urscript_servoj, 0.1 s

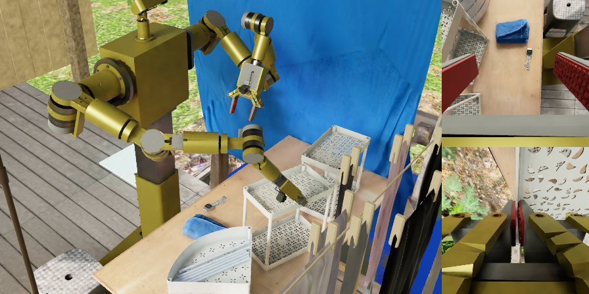R joints -22 100 -144 30 69 -57 -39, 703 -44 270, 26 57 -78, -91 41 0, 2. L joints -145 -99 128 -116 -65 127 3, 359 104 417, -3 -42 -91, -100 7 -1, 80. Camera 1217 -1297 1401, -46 68 -56, 83 56 0
servoj([-0.3789, 1.7528, -2.5181, 0.5202, 1.2053, -0.9986, -0.6830]) # right
rq_move(248) # right
servoj([-2.5240, -1.7318, 2.2264, -2.0186, -1.1379, 2.2083, 0.0452]) # left
rq_move(8) # left

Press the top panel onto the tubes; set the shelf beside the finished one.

servoj([-0.3897, 1.7524, -2.5177, 0.5256, 1.2019, -0.9937, -0.6859]) # right
rq_move(163) # right
servoj([-2.5171, -1.7307, 2.2318, -2.0275, -1.1354, 2.2089, 0.0414]) # left
rq_move(0) # left
